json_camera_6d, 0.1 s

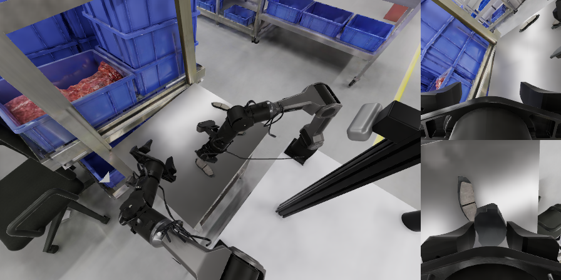R -5 60 683, -42 58 70, -72 25 -65, 39. L -167 40 586, 2 -62 78, 60 63 49, 85. Camera 766, 0 -52 -86
{"right": {"position": [-0.005, 0.060, 0.683], "rotation": [0.552, 0.771, -0.316, -0.721, 0.252, -0.645], "gripper": 0.039}, "left": {"position": [-0.167, 0.040, 0.586], "rotation": [0.800, -0.461, -0.384, 0.600, 0.633, 0.489], "gripper": 0.085}}

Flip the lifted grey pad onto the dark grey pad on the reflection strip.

{"right": {"position": [0.000, 0.060, 0.701], "rotation": [0.573, 0.814, -0.098, -0.694, 0.418, -0.586], "gripper": 0.000}, "left": {"position": [-0.171, 0.046, 0.592], "rotation": [0.803, -0.468, -0.369, 0.595, 0.646, 0.478], "gripper": 0.085}}
